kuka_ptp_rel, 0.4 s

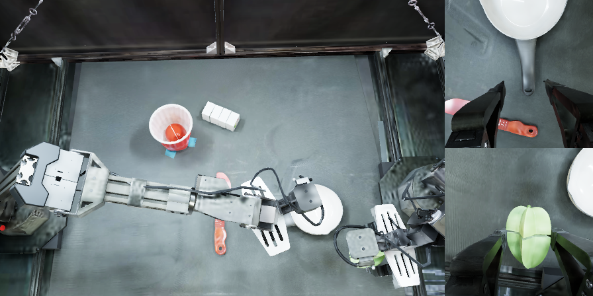R joints 41 -33 59 170 -46 -137, -130 -291 101, -12 31 -94, 99 10 -9, 45. L joints -7 37 -25 9 62 -31, -49 -99 82, 10 -28 -96, -94 -34 0, 47. Camera -197 -3 948, 35 0 -94, -2 -100 -1

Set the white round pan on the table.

R: PTP_REL {A1 -8.60, A2 1.46, A3 0.19, A4 0.50, A5 1.78, A6 -0.57}
R: GRIP(0.0)
L: PTP_REL {A1 0.14, A2 -10.18, A3 12.45, A4 -1.54, A5 -2.46, A6 1.41}
L: GRIP(48.4)
